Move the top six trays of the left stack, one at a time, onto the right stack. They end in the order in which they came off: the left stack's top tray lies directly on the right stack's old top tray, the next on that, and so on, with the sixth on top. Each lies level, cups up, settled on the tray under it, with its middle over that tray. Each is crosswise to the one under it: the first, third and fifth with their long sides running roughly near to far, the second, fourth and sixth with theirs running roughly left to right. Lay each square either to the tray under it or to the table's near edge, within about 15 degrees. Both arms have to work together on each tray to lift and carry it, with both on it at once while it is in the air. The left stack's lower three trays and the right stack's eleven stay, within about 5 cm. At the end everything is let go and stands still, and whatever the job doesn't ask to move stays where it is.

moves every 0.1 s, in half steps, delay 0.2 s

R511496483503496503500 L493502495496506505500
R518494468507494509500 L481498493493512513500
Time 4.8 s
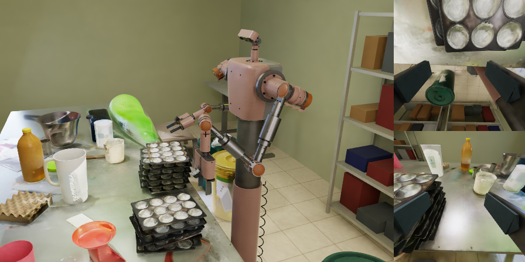C520 R458698794412537469466498594078e597672856 L512696591499600499465500594078e572677605

R532490439512488515500 L469498485486524522500
R546488419515482518500 L461500480481532529500
R555486401516480521500 L459502477477536534500
R557486393517478523500 L460502475476540536500
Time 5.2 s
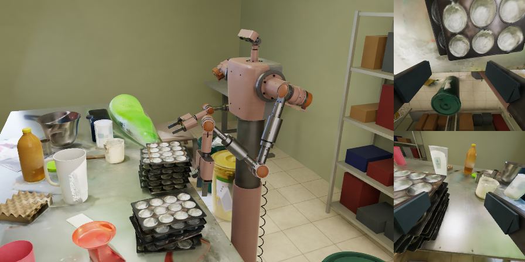C520 R463696786412532466460488591078e600671853 L508696588488599492477505597078e577678602

R555488388517478525500 L466502477476540536500
R551490389519478524500 L469502478476540536500
R547494385519478524500 L479504482476540536500
R544492384518478526500 L485504484476538536500e616510491
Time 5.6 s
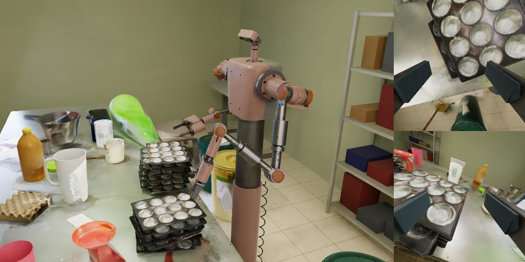C520 R473692767413522456451470582078e605670848 L500697584463592484501518598078e592681596

R540498383519478524500 L490504486477538534500e621504494
R538498382519478524500 L494504487479540535500
R534498381519476524500 L498504487479540535500
R532500380517476523500 L505504487479538535500
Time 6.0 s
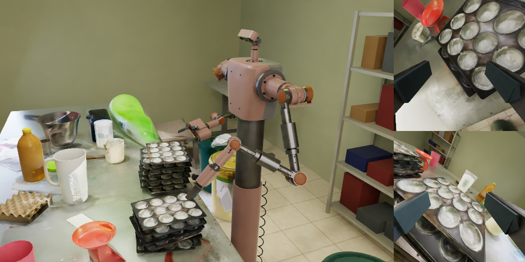C520 R483691741418514444446447565078e604674840 L496699580433573484526543587078e619682592

R529502379518478526500 L508506488479538535500
R527504376518478526500 L512506490479538535500
R524506375519476524500 L516506491479538535500
R522506374519476524500 L520506490477540534500
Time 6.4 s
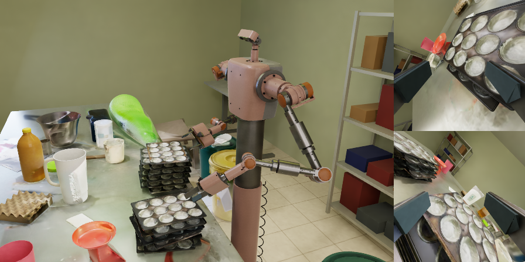C520 R489691720425510434447431550078e597680833 L495699578416553496536562569078e639675587

R520508373518476526500 L526506492478540532500
R518510373518476526500 L530508494478540532500
R512514372520476526500 L533508497476542532500
R510514370520476526500 L537508498476542532500
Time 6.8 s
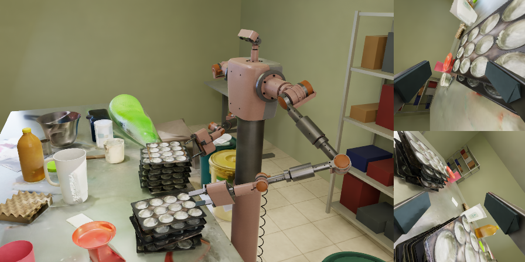C520 R494692695436507423454417531078e583688824 L499699577406530515534582545078e648651566

R505516368518478526500e395514420 L542504502475542534500
R503518367518478526500e392504415 L545504504475540535500
R500520375518478526500 L545502504478538532500
R498520380517478523500 L544502503481536529500
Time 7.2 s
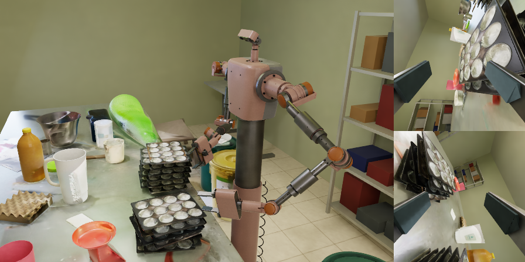C520 R497697666449509414468406509078e559693809 L509702578411511544520597516078e637639554

R497514408513484517500 L530498500486526522500
R498508434510488514500 L517498500491516518500
R499504466504494508500 L504494499497508509500
R498500489 L494494498
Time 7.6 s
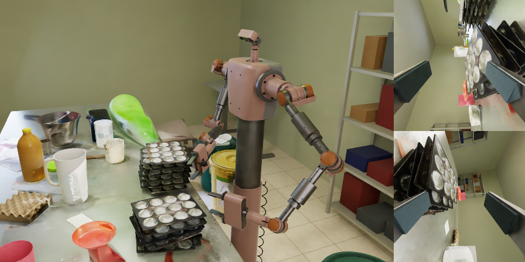C520 R496701647459512410481402496078e541691795 L518703579421504561506600501078e631643555

L492490497
L494492498
L494492498
L492492499
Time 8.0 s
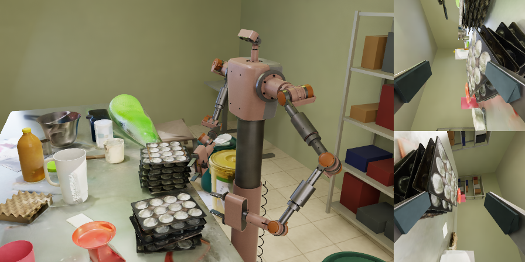C520 R496702643461513409484402493078e538690792 L519704579424502565501600498078e630645556

L494494500
L498496499
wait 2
R504508501502500501491 L497524501501500503482
R507514505502500501491 L497550501503500503482
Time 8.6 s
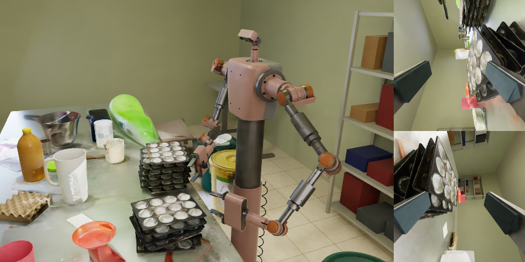C520 R496702642461513409484402493078e539690792 L519703579424502565501600498078e629646556

R510520508499500502486 L495578502502500505469
R510526508499500502488 L494592506502502505473
R509528510500500500485 L479570516503502503482
R509526510499500502489 L468542525501500503490
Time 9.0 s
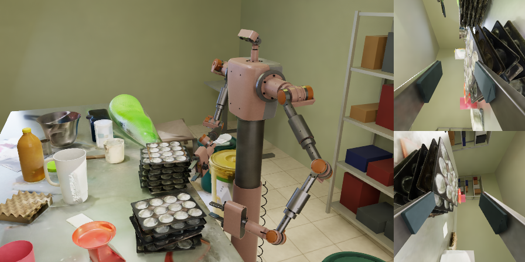C520 R498704643461512409485401493062e542690793 L518714579424498565498600501042e624655561

R510524508499502502489 L467514526
R508522507500502500492 L469502527
R505510504 L481498517500500500470
R501504503 L494500506500500500470
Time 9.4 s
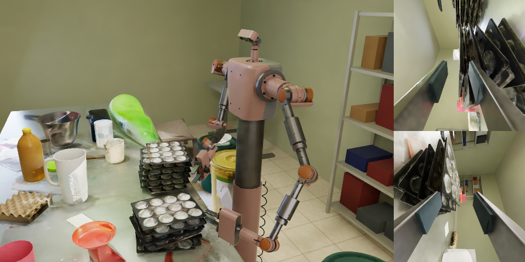C520 R499709645460511409487401493045e548691793 L514722583424497565497600501030e615663567

L500502500500500500490
hold
hold
hold
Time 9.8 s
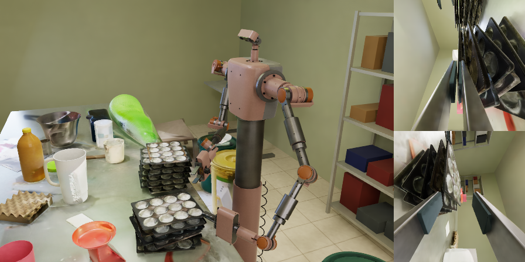C520 R500710645460511409486401494043e550691793 L512722585424498565497600500003e614663568

L500488500502500494498
L499478502503500491498
L504470508507502487498
R501500498 L505468510507502486498
R499500496 L511468523507500487498
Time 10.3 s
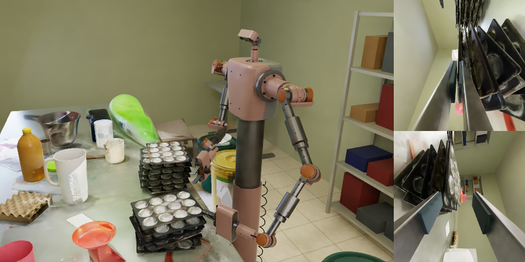C520 R500710645460511409486401494043e550691793 L511720586424499565500600502003e617661566

R498500493 L517468536505500487498
R496500494 L519474541503502491498
R496500494 L518478538505502493498
L510490519
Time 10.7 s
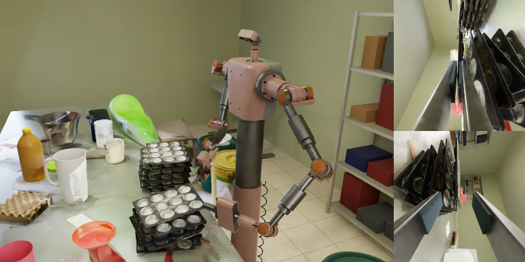C520 R500711645460512409486401494043e550691792 L513713591424504565510599506003e625653560

L502496505
hold
hold
R493502483
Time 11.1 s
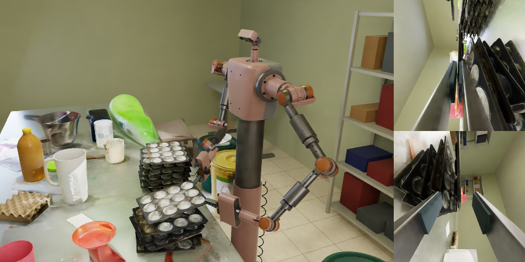C520 R499711644460512409486401494043e550690791 L515711595425505566512599507003e629651559

R486504467
R484504462
R484504462
R489502477500500500460
R496498492500500500460
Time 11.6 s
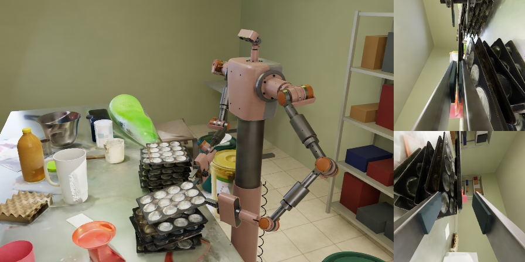C520 R497712638460512409486401493043e550688785 L515711595425505566513599507003e629651559

R501498498498500499477
hold
hold
hold
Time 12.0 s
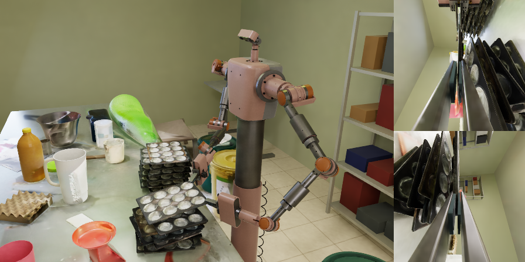C520 R496711636460511409488401494003e549687782 L515711595425505566512599507003e629651559

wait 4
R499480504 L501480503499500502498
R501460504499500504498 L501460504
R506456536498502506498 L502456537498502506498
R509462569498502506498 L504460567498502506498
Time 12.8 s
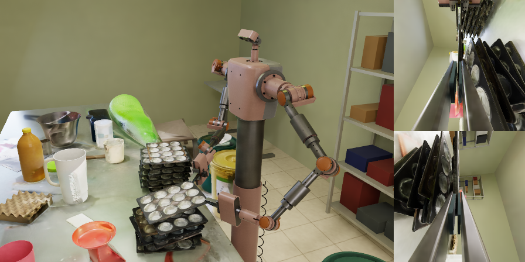C520 R496709636460511409487401494003e548688784 L515710595425505566513599507003e630649558

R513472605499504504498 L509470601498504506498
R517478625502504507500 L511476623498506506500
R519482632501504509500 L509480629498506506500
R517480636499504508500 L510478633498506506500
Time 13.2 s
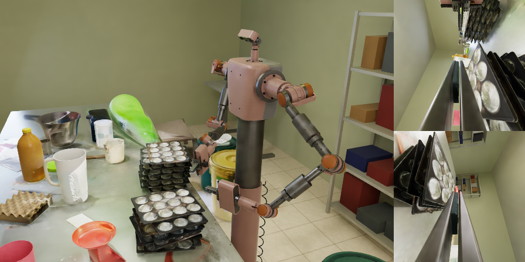C520 R497701652458508410488401497000e548692799 L516701610426503567510599507000e634647558

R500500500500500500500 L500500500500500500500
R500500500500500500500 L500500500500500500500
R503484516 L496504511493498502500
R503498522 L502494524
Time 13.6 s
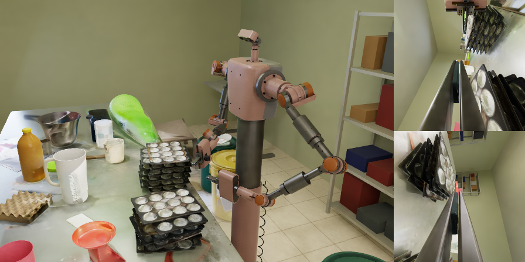C520 R499699667456507411490401497000e551694815 L517699625428501569509599508000e637651561

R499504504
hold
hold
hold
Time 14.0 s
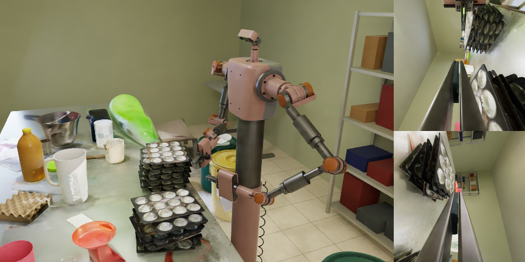C520 R500700669456508411489401497000e551694817 L517698628428501569509599507000e637651561

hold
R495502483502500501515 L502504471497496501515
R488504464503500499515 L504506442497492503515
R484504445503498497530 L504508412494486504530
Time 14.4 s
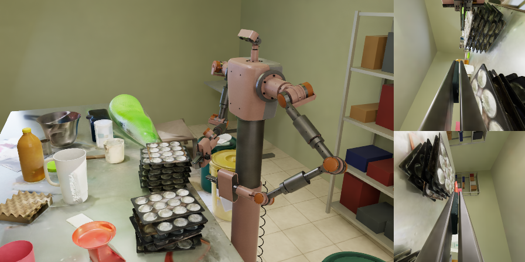C520 R500699669456508411490401497004e551694816 L517698627427501569508599506004e638651561

R481508436504498495523 L504510400494484506523
R480506431504498495529 L504512393492484506529
R480506431504498495523 L506512394492484506523
R481504440503498497521 L506510407494484506522
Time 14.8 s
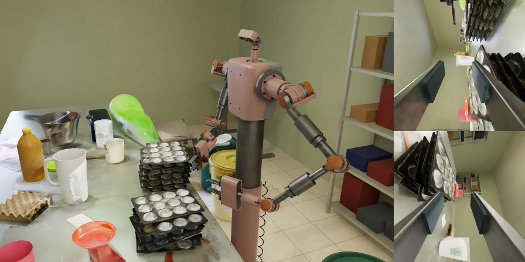C520 R496700658456510411488401495046e545693806 L517700609421501562504600503046e641649561

R484504450503500499515 L503510420494486504515
R493502472503500499505 L500504458497494501500
R499500491 L500500487
hold
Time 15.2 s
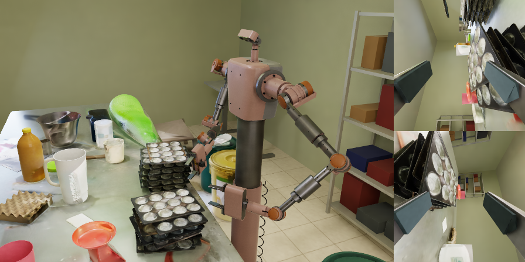C520 R493702647457514411485401492075e539691796 L518702591416501554501600498076e643648561

hold
hold
hold
R503506503499500502493 L497526501499500502484
R506512506499500502493 L497554503501500503484
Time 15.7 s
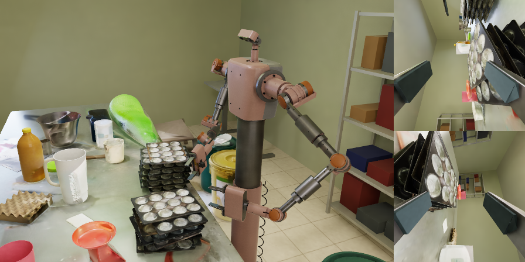C520 R493702646458514411485402492075e539691795 L518702590415501553501600498076e643649562

R509520510500500500487 L494582504503500503470
R511524510500500500489 L494592506502502505474
R510526512499500502486 L478570513501502504482
R510526512499502502489 L465544519499500502489
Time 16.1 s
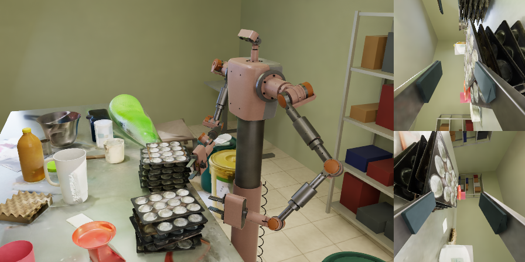C520 R494704647458513410486401492061e542691795 L518714591416499554498600500042e638657566

R509522510499502502489 L464518523
R509520510500500500491 L465502521
R504512506e504502506 L480498514500500500471
R501504503 L494498504500500500471
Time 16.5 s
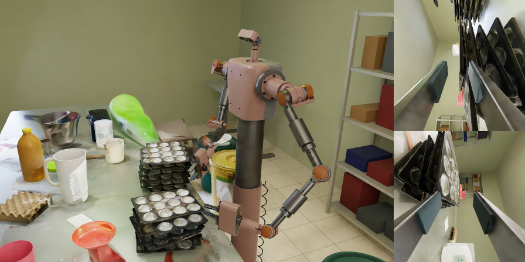C520 R496709650457512411487401493044e548692796 L512722594416498554497600499029e631665571

L500500500500500500490
hold
hold
hold
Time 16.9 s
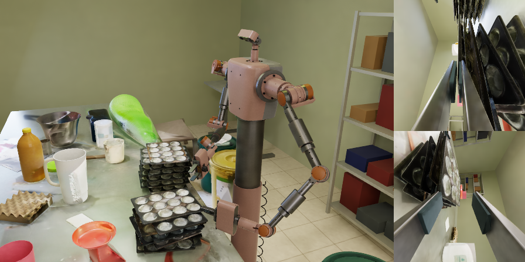C520 R496709650457512411487401493042e549692797 L510722595416498554497600499003e630665571

L498484499502500494498
L498468499507500487498
R499500497 L504454508508502484498
R498500495 L509448512507502481498
R490502480 L513456517505500485498
R483504464 L513470517505500491498
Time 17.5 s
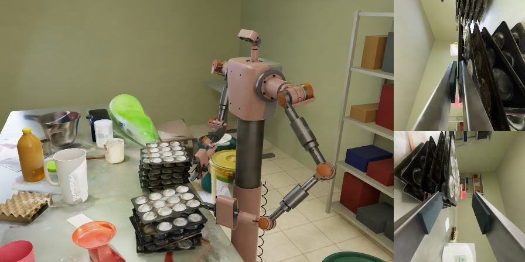C520 R496710650457512411487401493042e549692796 L510716597416504554507600503003e634660567

R481506459 L509484510
R479504458 L502494505
R487502476500500500460
R494498492500500500460
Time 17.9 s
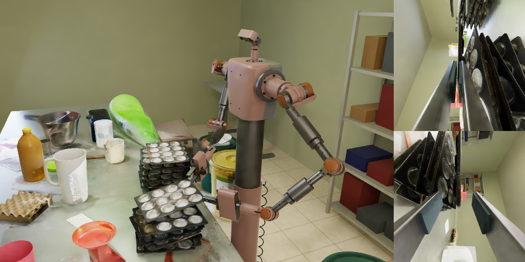C520 R493711644457513411487401492042e548690790 L512711600417508555513599506003e638653563

R499500497500500500478
hold
hold
hold
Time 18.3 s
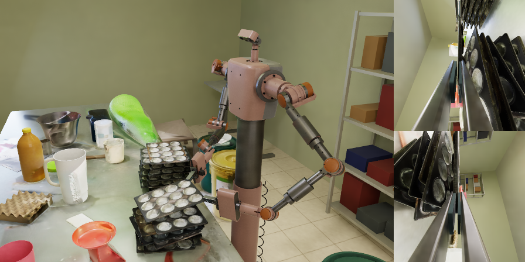C520 R493710641457512410487401493003e548689787 L512711599416508554513599507003e638653563

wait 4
R501482503 L502480501
R501462504499500504498 L501462503497500501498
R507460528e489512536 L505460527496502505498
R510464550499502504498 L507464551498502506498
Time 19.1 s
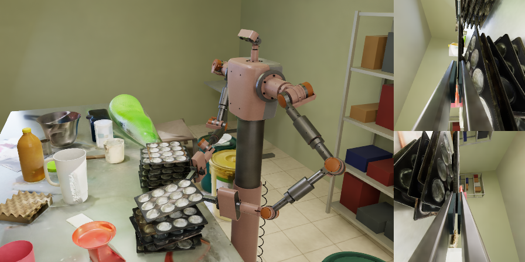C520 R493708641457512410486401493003e547689788 L512709600416508554514599507003e639652563

R516476580499504504498 L512474579499504504498
R520484598499504504498e511522600 L514482596499504504498
R520488609501504504498e512516608 L515484605501504504498
R523486608500504506498 L515484605501504504498
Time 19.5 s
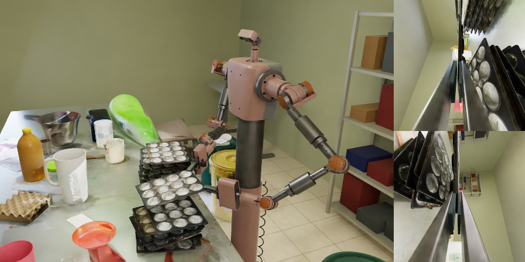C520 R494702650456510411489401495003e547692797 L513702608417506555511599505003e643651563

R522482605499504504498 L516486603499506504498
R520484609501504504498 L513482605498506506498
R515486607501504504498 L509484605498504506498
R510488610500504506498 L504486608498504506498
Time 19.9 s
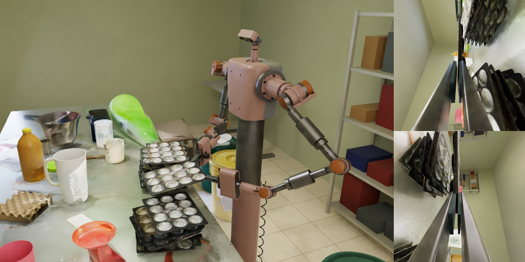C520 R499699675452509413491401495003e554694821 L516699632419504558509599505003e648658571

R501490617500506506498 L493488614500504506498
R494492623501506504498 L485490620500506506498
R482494627501506504498 L475492623498506506498
R474492631500506506498 L465490628497506508498
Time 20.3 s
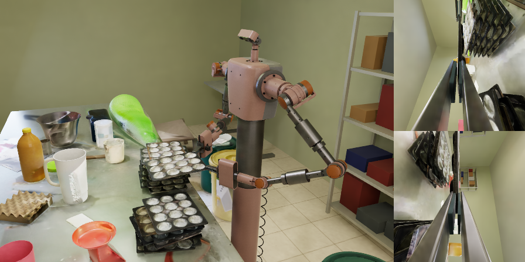C520 R500696695450506414494400496003e561691838 L517697651420502561506600504003e649666579

R471494630500506506498 L462494629497506508498
R469496633500506506498 L460494630499506508498
R470498632500506506498 L460496630500506506498
R470498632500506506498 L462498629498506506498
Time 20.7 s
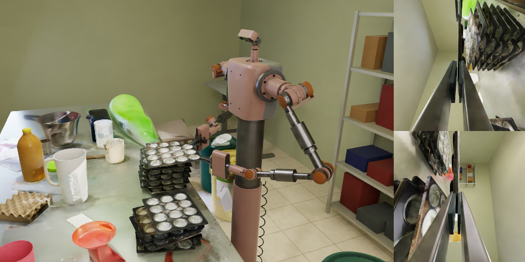C520 R495695724445504416498400497003e573681859 L509696680423499564502600503003e639681595

R473502622501506504498 L465502621498506506498
R474504614501506504498 L468506612500506506498
R481506589 L475506587500504506498
R486504567499504502498 L483506566
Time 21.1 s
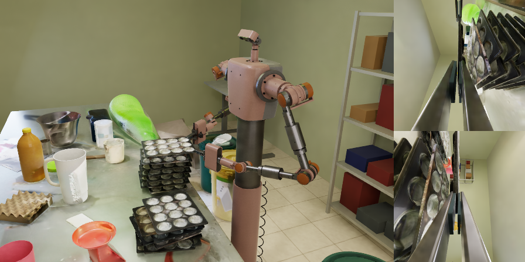C520 R489695749442501418502400497003e584671870 L502696705426497567498600503003e628690611

R492502535e516488502 L492502535
R496500511 L499502510
hold
hold
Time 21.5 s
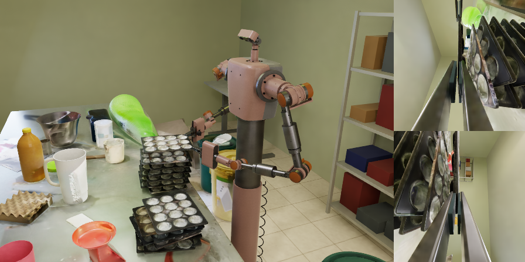C520 R487696761441501419503400497003e589666873 L499698716427495568497600503003e623693621

hold
R498514499 L497516501497502501498
R498530499497500501498 L496530501496502501498
R496540501 L495538502
R496544501496500501498 L495542502496500501498
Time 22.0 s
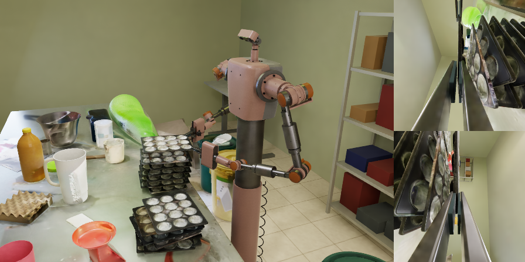C520 R487697761441500420504400497003e589666872 L499699716427495569496600503003e622693621

R496538501 L496534501
R496530501 L496528501496500501498
R496516501497500501528 L497514501497500501528
R498504499497500501528 L500504500499500502528
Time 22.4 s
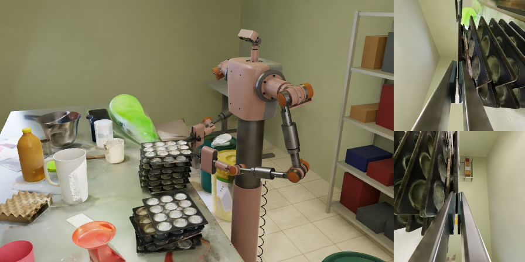C520 R487706761441498420504400499003e590670866 L498706716428497569496600501003e621693622

R500500500499500497513 L500502500501500498513
hold
hold
hold
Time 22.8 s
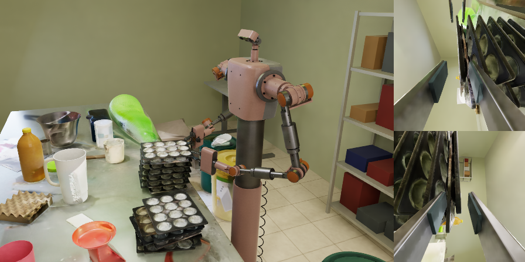C520 R486706761441497419506400500030e590671865 L498708716428497569494600498030e621693622

hold
hold
hold
hold
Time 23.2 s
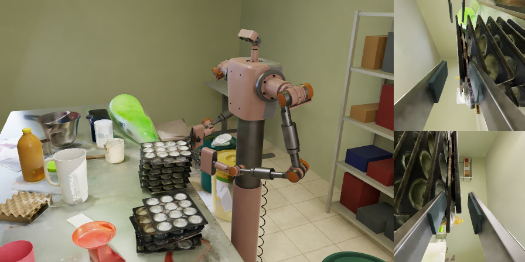C520 R486706761441497420505400500030e590671865 L498708716428497569495600498030e621693622

R514502520 L519502483
R530502541 L536502464
R545498516 L537500450
R553494483501500496500 L530496445
R564488434503498492508 L520488437500498500500
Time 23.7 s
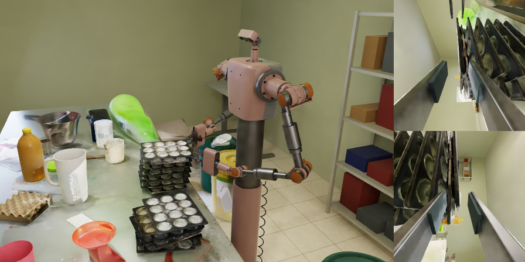C520 R490706765441497420505400500030e593668866 L502708712428497569495600499030e625692618

R571482398503498492508 L512486432
R570478381501496492508 L509486410500496500507
R563480384499496491506 L511488393498494499507e532470435
R542486400500498494505 L512494372498494499507
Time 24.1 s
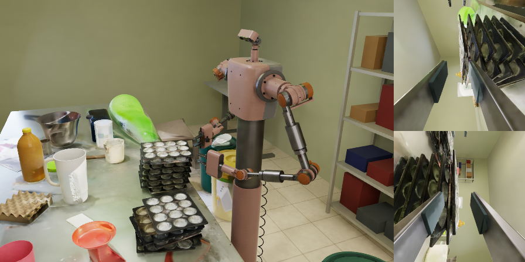C520 R502704751441502419500400498039e600666862 L506705699427497568495600499032e630688608

R523490417 L513498364498494499505
R512496432501498496500 L514506361498494499506
R504498440e474530478 L516506361498496499505
R503500444501498498505 L514508361499496497507
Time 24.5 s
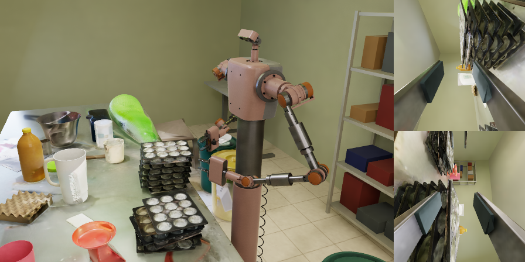C520 R510702732443505418496400497046e601670854 L508704674424498565496600498042e636680593

R501500443499498496505 L514508361499494497505e524452445
R501500443 L514508361498494499506e523454453
R501498443501498498500 L514508361498494499505
R503500444499498496500 L512508360499494497506
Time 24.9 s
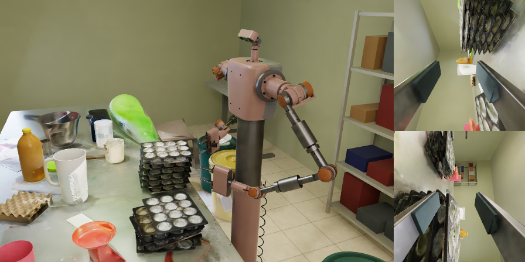C520 R510702722443506418494400497050e596676850 L510704649422498563497600499051e641671581

R501500443 L514506361499494497505
R502500441501498498507 L514506361498494499506
R502500441501498496507 L514508361498494499505
R495500426501498496505 L513510364499494497506
